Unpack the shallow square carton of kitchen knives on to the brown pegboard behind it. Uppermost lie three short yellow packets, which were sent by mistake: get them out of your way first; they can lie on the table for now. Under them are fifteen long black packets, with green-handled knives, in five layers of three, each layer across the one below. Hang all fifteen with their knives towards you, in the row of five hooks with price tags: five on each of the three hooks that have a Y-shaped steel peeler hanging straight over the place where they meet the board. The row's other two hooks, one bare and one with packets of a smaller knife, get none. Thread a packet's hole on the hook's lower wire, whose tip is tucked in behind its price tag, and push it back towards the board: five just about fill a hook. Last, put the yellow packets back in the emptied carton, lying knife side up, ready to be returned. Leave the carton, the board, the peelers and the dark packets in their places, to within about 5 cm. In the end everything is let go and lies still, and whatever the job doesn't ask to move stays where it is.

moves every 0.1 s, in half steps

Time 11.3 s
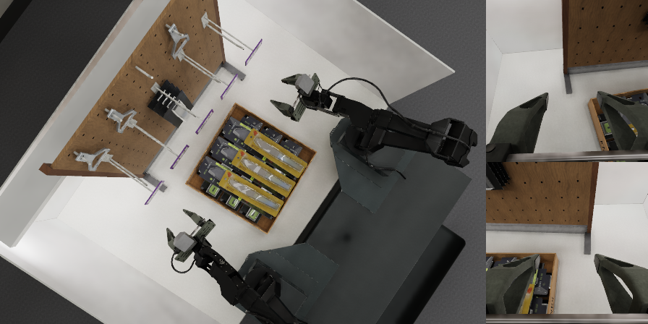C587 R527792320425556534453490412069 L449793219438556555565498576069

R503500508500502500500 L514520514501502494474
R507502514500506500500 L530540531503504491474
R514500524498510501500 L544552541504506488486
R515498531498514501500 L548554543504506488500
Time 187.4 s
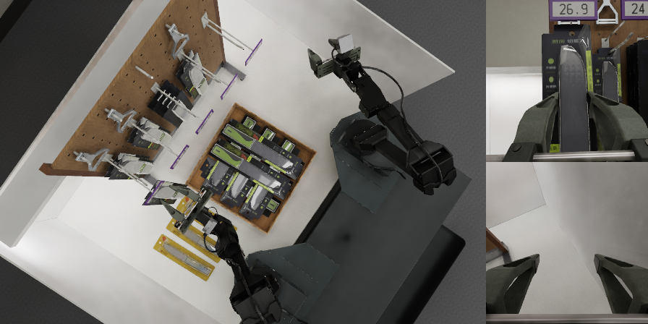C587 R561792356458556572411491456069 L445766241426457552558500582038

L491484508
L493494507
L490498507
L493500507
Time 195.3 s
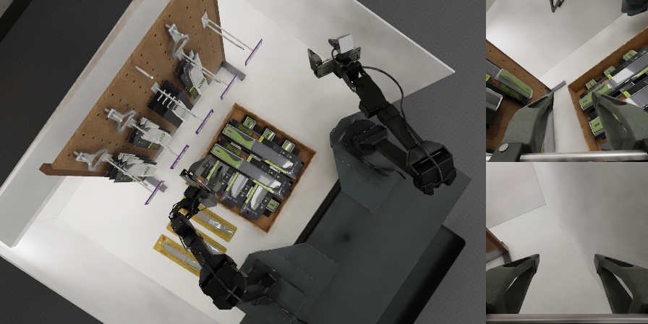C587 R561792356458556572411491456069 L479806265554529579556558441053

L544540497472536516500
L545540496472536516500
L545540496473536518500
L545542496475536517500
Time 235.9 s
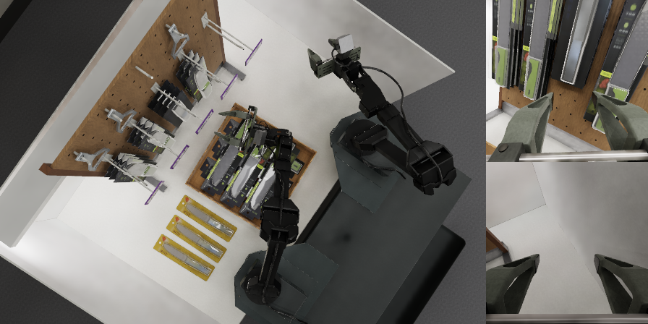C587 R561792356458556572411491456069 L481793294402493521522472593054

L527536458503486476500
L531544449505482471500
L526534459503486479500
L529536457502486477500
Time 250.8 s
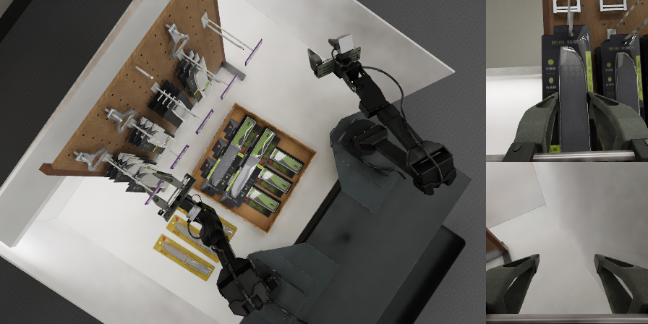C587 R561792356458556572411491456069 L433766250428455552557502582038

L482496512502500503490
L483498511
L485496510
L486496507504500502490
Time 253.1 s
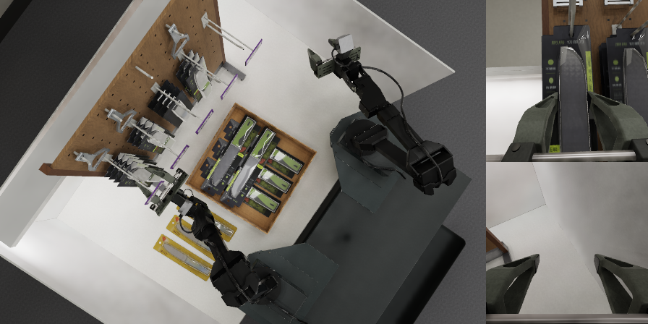C587 R561792356458556572411491456069 L428766254429452551558502582045

L503498501501500502514
hold
hold
hold
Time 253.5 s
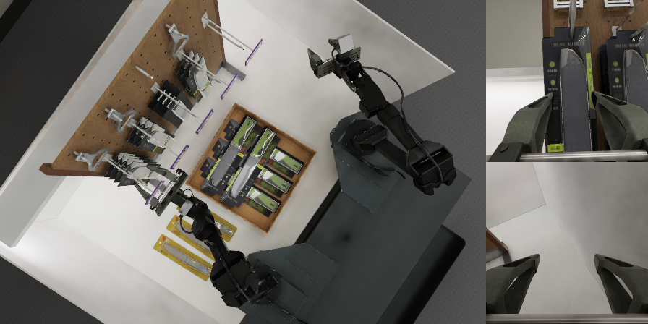C587 R561792356458556572411491456069 L428766253429451551558502582053

hold
L518504491
L533508478
L543524474501496490500
L543542474502490482500
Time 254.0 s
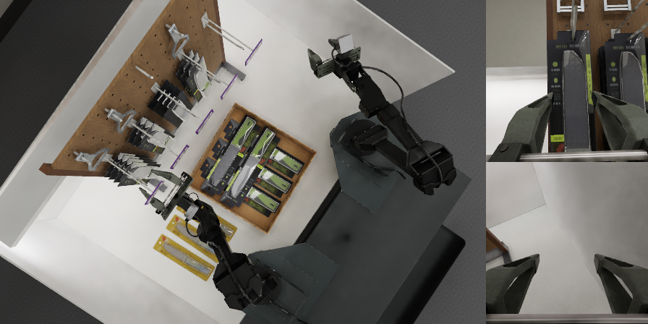C587 R561792356458556572411491456069 L432768250427453549556499583053

L535558484504484473500
L527568490505480468500
L524572493505476463500
L524582496505476461500
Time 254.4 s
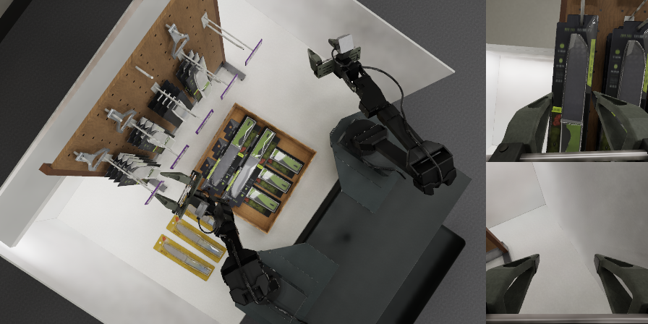C587 R561792356458556572411491456069 L438777248414465537544485589053

L527586497504474459500
L531582499503474462500
L535580503503474462500
L541580504505474463500
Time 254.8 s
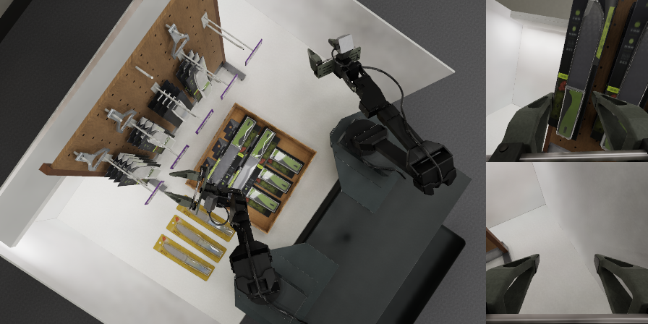C587 R561792356458556572411491456069 L444789247403485521524473593053

L547576505505474463500
L549574506505474463500
L552572506503476462500
L555570507503476465500
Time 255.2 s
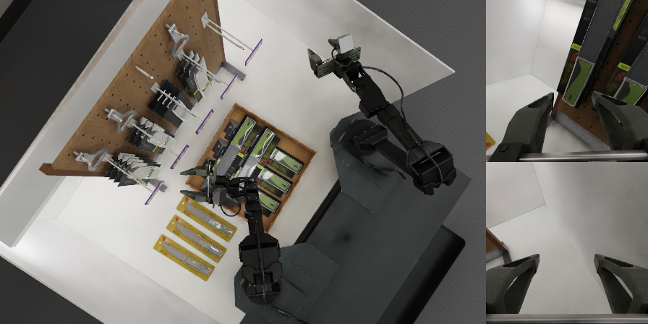C587 R561792356458556572411491456069 L452800248400506505502465594053

L557566506503474465500
L558566505503474465500
L557564506505476463500
L557562506505476463500
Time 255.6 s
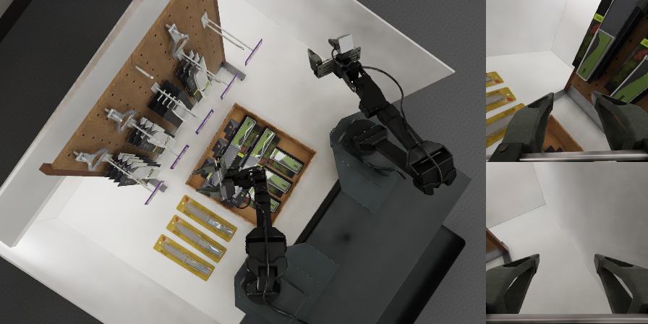C587 R561792356458556572411491456069 L462810248404527489479462590053

L557560506505476463500
L555558504503476465500
L555558504502476463500
L555558504502476463500
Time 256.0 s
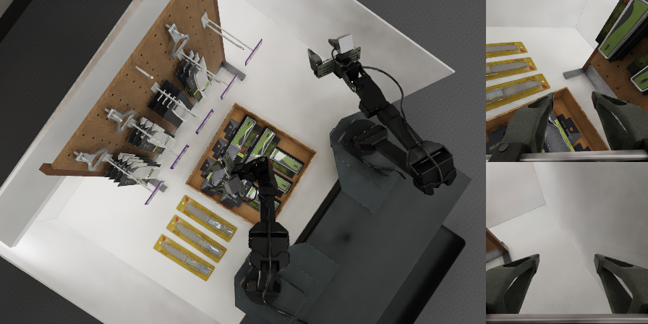C587 R561792356458556572411491456069 L472819249416548476457466584053

L558556505505476463500
L558556505505476463500
L558556505505476463500
L559556506503476465500
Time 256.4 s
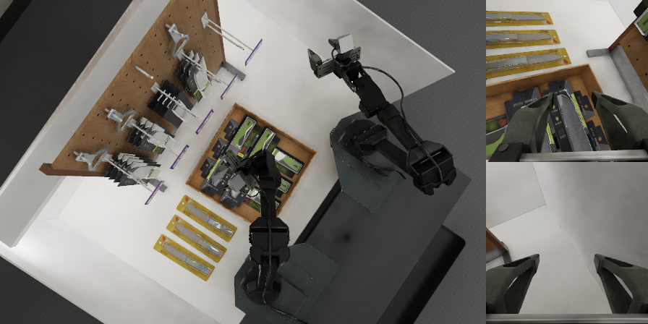C587 R561792356458556572411491456069 L483827250433566467438474574053

L559556506503476465500
L560556508505476463500
L556554509504476466500
L546548508505478471500
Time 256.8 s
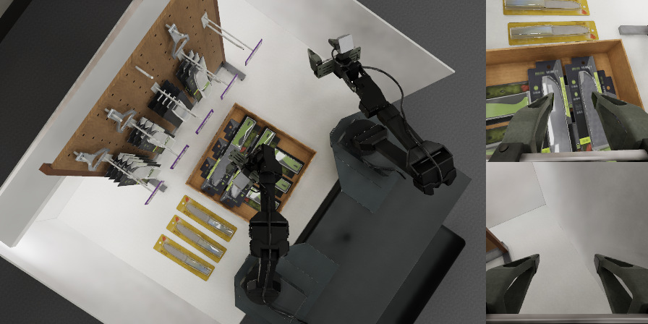C587 R561792356458556572411491456069 L494836251454580461423486563053

L537542505502480474500
L526536502502486482500
L516534502499488488500
L511530502499492491500
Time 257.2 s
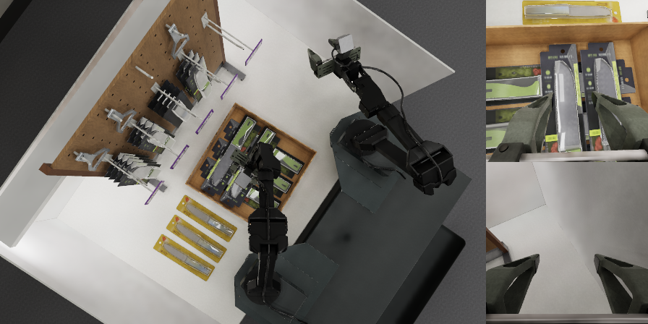C587 R561792356458556572411491456069 L499841252465584459418494556053

L508526502500492493500
L506522501500494493500
L504522499500494493500
L503522501499494496500
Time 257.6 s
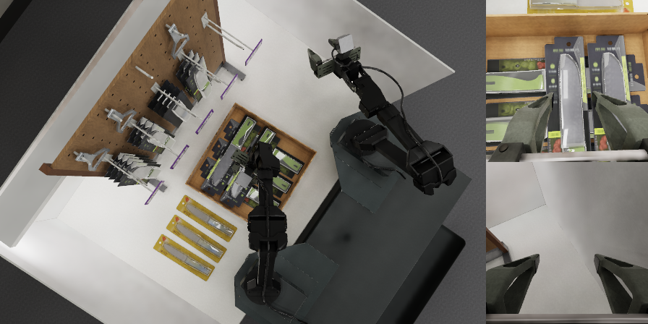C587 R561792356458556572411491456069 L501844252470586459416497554053

L503522501499494496500
L501516502
L497512499
L496508498
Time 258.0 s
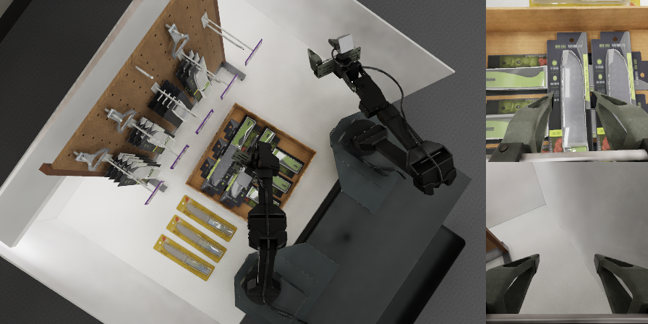C587 R561792356458556572411491456069 L502845253472587459415498553053

L494508499
L494508499
L494506499
L496504498
L496502498
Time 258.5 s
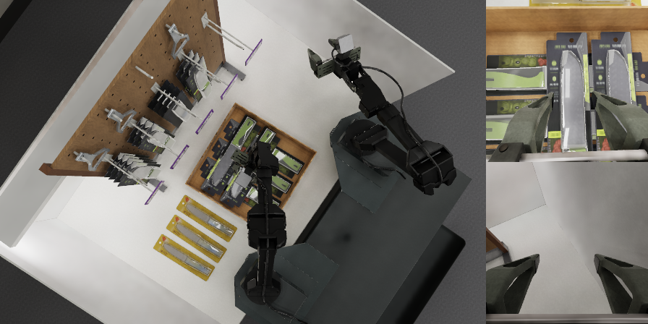C587 R561792356458556572411491456069 L502846252473587458415498552053

L496502498
hold
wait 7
L501516502
L503532505
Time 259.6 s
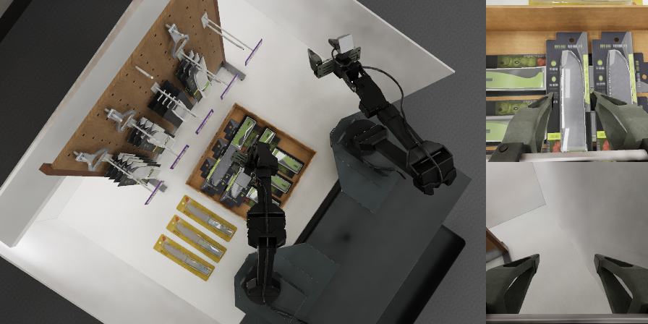C587 R561792356458556572411491456069 L502848252473586458414498552053

L502540506
L501540509501500497500
L500532507
L499526506
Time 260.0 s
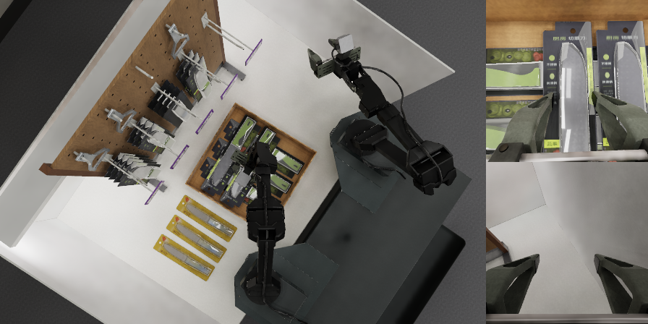C587 R561792356458556572411491456069 L502854253473586457414499552053

L501514504
L499510503
L501510504
L501510504
L501510504
L501508504
L501508504
L501508504
L501508504500500500460
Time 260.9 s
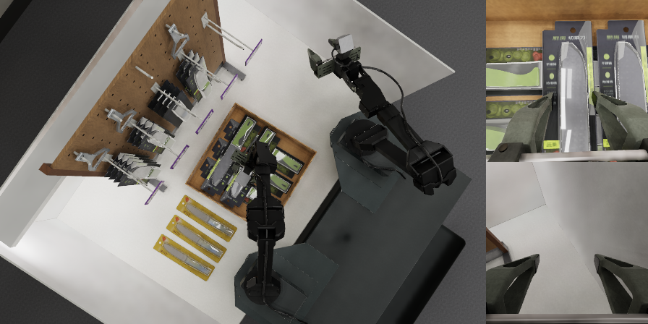C587 R561792356458556572411491456069 L502855253474586457414500551047

L501508504500500500460
L498510504503502501460
L499510503503500501462
L499510503503502501462
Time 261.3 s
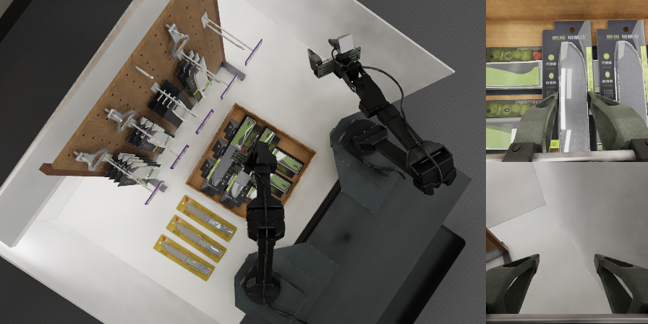C587 R561792356458556572411491456069 L502854253474586456414500551038

L501510502502502499462
L499490503
L499472503
L499442503
L499416503
L501392504
L499384503
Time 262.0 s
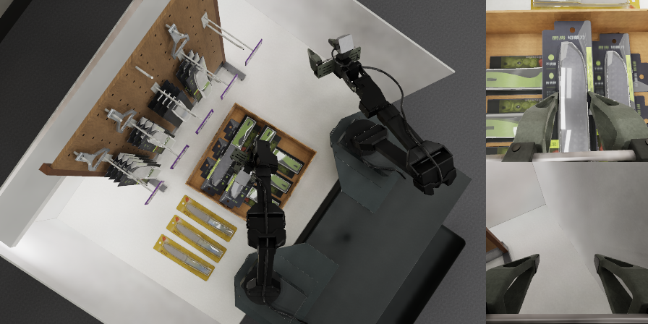C587 R561792356458556572411491456069 L502843253473586456414500551038

L501416504
L500452507
L501478509
L501482509
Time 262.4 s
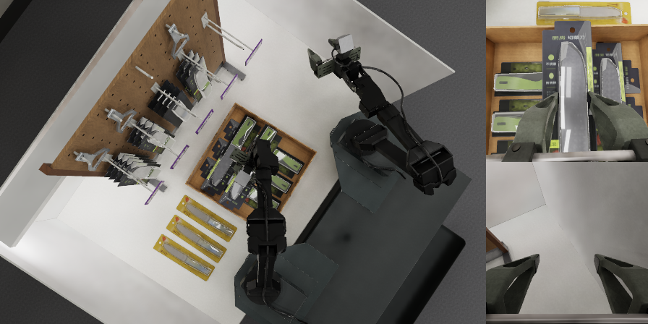C587 R561792356458556572411491456069 L502837252473585455414500551038

L501482509
L501482509
L501486509
L501492504
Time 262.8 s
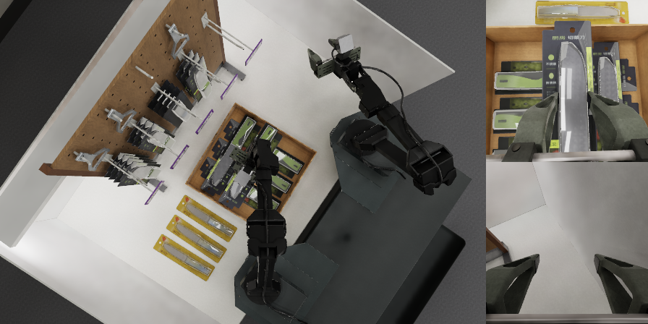C587 R561792356458556572411491456069 L502835253474586457414499552038

L501496502
hold
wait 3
L491484497498506508490
L481470493496512515490
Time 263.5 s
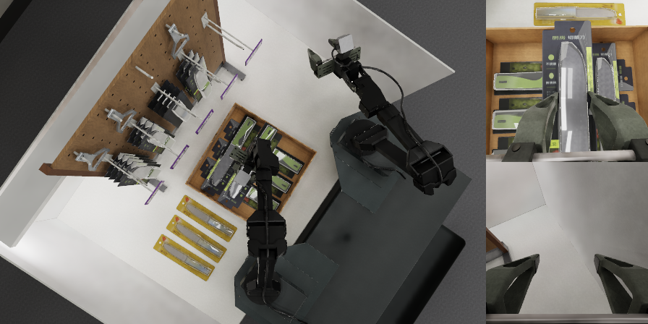C587 R561792356458556572411491456069 L500833253471586458415497553038

L471460488491520523490
L466458484490526528490
L464460485489530531490
L461458488489532534490
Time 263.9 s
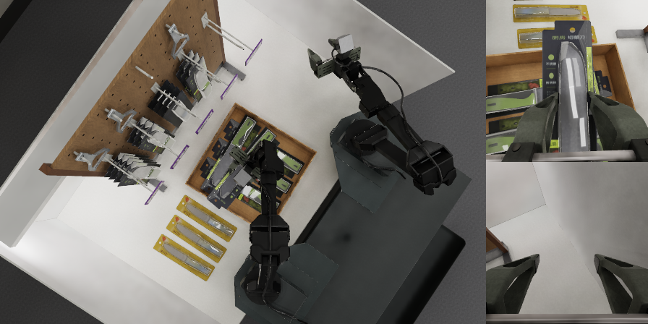C587 R561792356458556572411491456069 L494825252451578460425487565038

L460458490490532535490
L462456494493532536490
L465454497493532536490
L466452499493532536490
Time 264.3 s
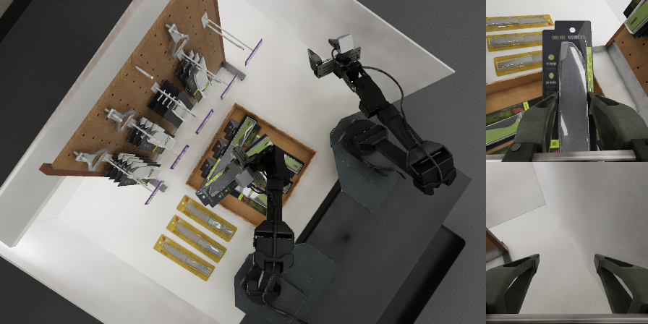C587 R561792356458556572411491456069 L488817252430564469443475578038

L468450502494532535490
L468452502494532535490
L467452505495532537490
L467452505495532537490
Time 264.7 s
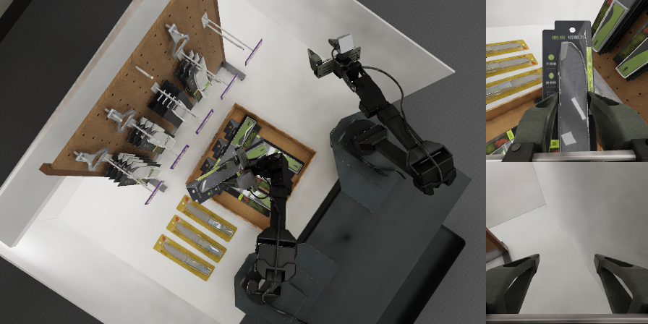C587 R561792356458556572411491456069 L482807253414548483465467588038

L467452505495532537490
L467454505495532537490
L468456502494532538490
L469458504493532536490
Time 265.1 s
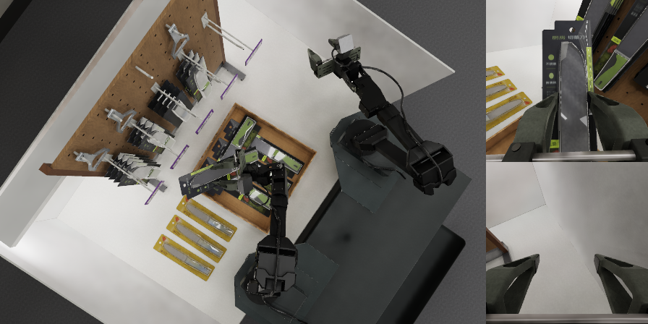C587 R561792356458556572411491456069 L476798254404528499489464593038

L468462502491530537490
L467464500491528537490
L464466500489528538490
L465468497488526539490
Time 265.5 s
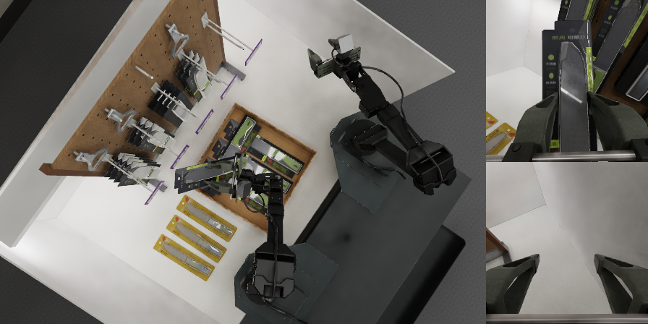C587 R561792356458556572411491456069 L471791255402507516513468594038

L471470500487526538490
L476474499487526538490
L482476505485528536490
L486480504485528536490
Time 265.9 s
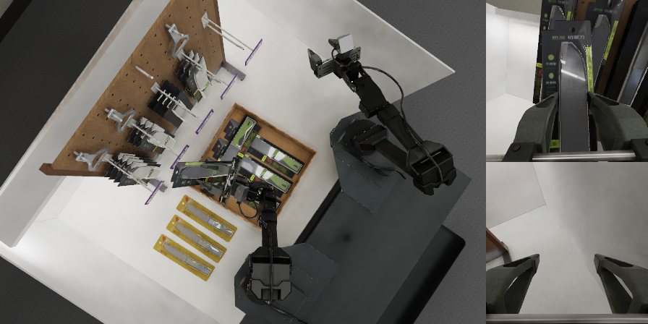C587 R561792356458556572411491456069 L467785256406487532534479592038

L493482507484528534490
L497486509484530534490
L500486514487528530490
L500484514487526528490
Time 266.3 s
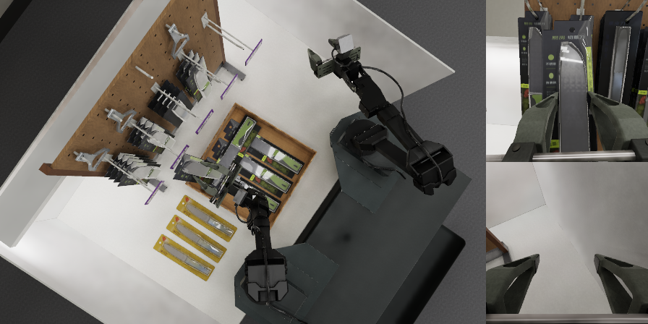C587 R561792356458556572411491456069 L466780258417473549552494585038

L491472515493518522490
L482464517498510518490
L474460519502504518490
L471456522508502519490
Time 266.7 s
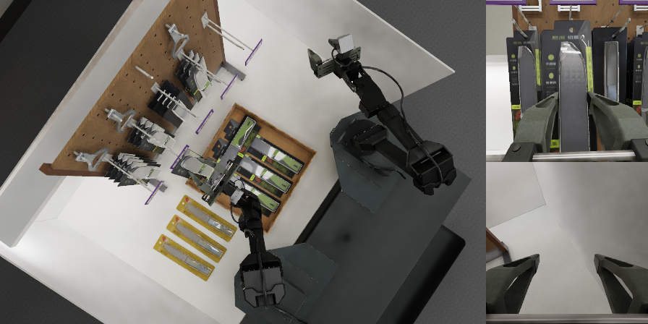C587 R561792356458556572411491456069 L463772261424463553558499582038

L477458515507500514490
L482464512504500509490
L488480510
L489490509
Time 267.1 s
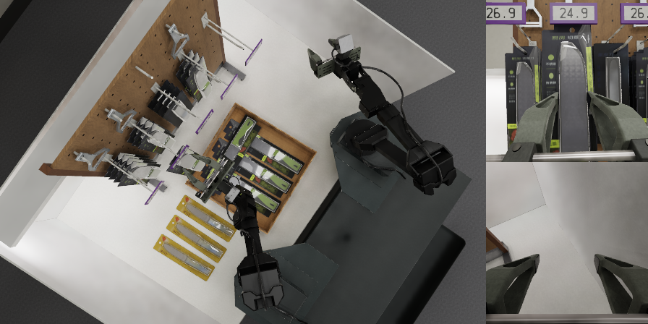C587 R561792356458556572411491456069 L461765263426457552558499581038

L487502509
L487506509
L490508507
L493510507
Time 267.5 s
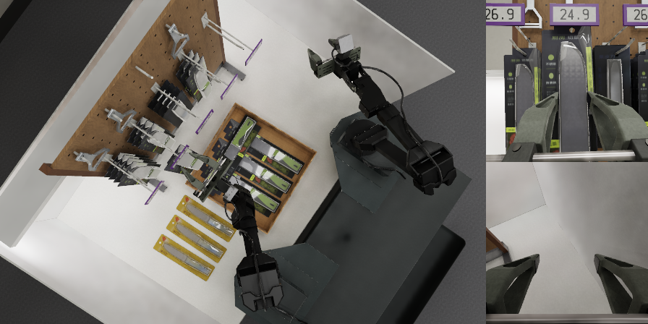C587 R561792356458556572411491456069 L460764264426456552558499581038

L496512505
L496512505
L496512505
L495514503
L495514503
L498514504
L499510503
